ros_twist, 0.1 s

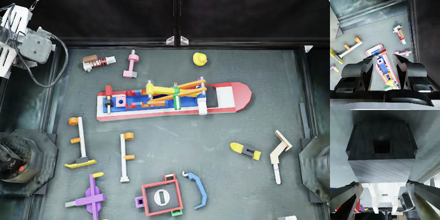R -214 -229 37, -9 61 -79, -99 -11 3, 60. L 215 343 286, 21 -12 -97, 93 -28 23, 29. Camera -127 -7 849, 35 5 -94, 3 -100 -4

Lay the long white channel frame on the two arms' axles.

right_twist: {linear: {x: -0.003, y: 0.018, z: -0.022}, angular: {x: 0.00, y: 0.00, z: 0.00}}
right_gripper: {position: 0.060}
left_twist: {linear: {x: 0.000, y: 0.000, z: 0.000}, angular: {x: 0.00, y: 0.00, z: 0.00}}
left_gripper: {position: 0.029}
